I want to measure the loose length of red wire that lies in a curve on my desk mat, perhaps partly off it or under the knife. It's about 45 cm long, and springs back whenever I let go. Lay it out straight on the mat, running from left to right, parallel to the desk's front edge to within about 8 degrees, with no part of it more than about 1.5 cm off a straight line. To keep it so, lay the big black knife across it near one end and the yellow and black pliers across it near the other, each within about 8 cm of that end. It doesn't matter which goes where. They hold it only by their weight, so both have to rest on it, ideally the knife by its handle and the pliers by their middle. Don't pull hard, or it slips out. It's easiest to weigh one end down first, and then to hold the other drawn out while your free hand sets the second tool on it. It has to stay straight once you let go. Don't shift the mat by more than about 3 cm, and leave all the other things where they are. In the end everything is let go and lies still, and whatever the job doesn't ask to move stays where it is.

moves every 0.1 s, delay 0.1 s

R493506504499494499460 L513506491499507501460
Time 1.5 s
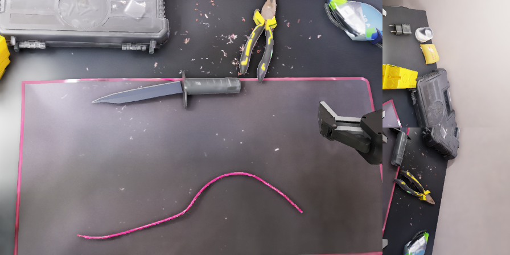C574 R576665307475559577595502530107e579653191 L413662303517558580597503478107e414650182

R485511507499488498460 L525511483499513501460
R476518511498480496460 L541520471497521502460
R469524514497475495479 L551526463496527503460
R468526515496473495492 L555529458496529503465
R468526515496473495500 L555530458495529503477
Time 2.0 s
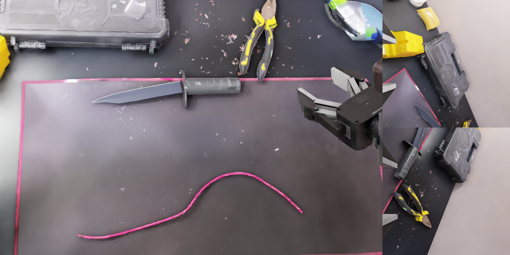C574 R564674313453564561578498562059e591649199 L434670290544560567581506442039e407640172

R468527517497474494500 L555530458495529503491
R466528517497474494500 L555529459496529502500
R466530517497473494500 L555529458496528502500
R468530517497473495500 L554528458496528502500
R473530515497474495500 L553532460496529502500
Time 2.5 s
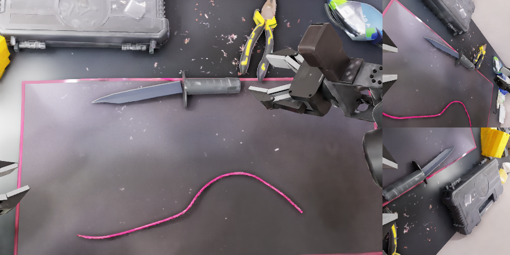C574 R546689320437572529538497592059e601644222 L462684269567566534541505409031e395631175

R477529514497474494500 L550537464496530503500
R483526511497476494500 L542543470497530503500
R487523510498477495500 L534546476498530502500
R493518507498484496500 L521537485498520502500
R496513506499491498500 L512523494499511501500
